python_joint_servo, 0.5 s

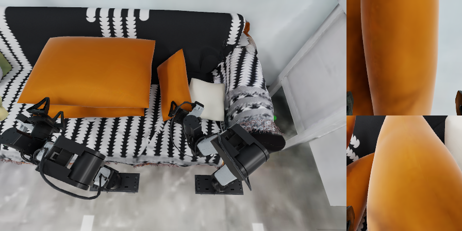R joints 36 91 17 59 19 48, 336 -54 105, 93 27 -24, 4 -74 -67, 98. L joints 71 79 33 34 72 -79, 253 465 215, 100 -4 -7, 7 1 100, 97. Camera -93 -15 849, 46 -1 -89, 2 -100 2
right.servo_j([0.625, 1.594, 0.299, 1.038, 0.335, 0.846])
right.gripper.move(0.098)
left.servo_j([1.234, 1.385, 0.571, 0.592, 1.261, -1.374])
left.gripper.move(0.097)

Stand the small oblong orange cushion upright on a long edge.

right.servo_j([0.622, 1.595, 0.302, 1.040, 0.330, 0.846])
right.gripper.move(0.056)
left.gripper.move(0.098)
